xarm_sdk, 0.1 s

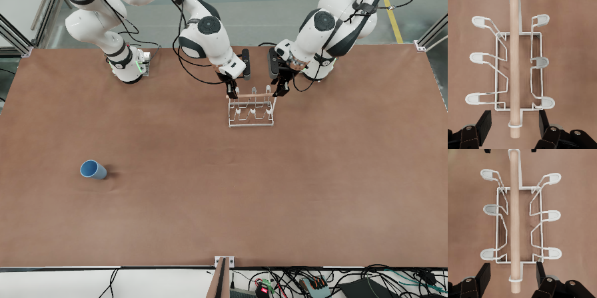R 273 59 218, 0 26 -97, 100 2 0, 62. L 266 235 218, 1 -25 -97, -100 -1 0, 62. Camera 858 28 1057, -35 -2 -94, 0 100 -2
right.set_servo_cartesian([273.5, 59.1, 217.6, 179.8, -15.1, 91.4])
right.set_gripper_position(589)
left.set_servo_cartesian([266.0, 234.9, 217.6, -179.9, -14.7, -89.2])
left.set_gripper_position(594)

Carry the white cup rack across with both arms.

right.set_servo_cartesian([272.7, 66.9, 185.5, 180.2, -15.1, 91.4])
right.set_gripper_position(591)
left.set_servo_cartesian([269.1, 222.9, 189.4, -180.2, -15.0, -87.9])
left.set_gripper_position(592)
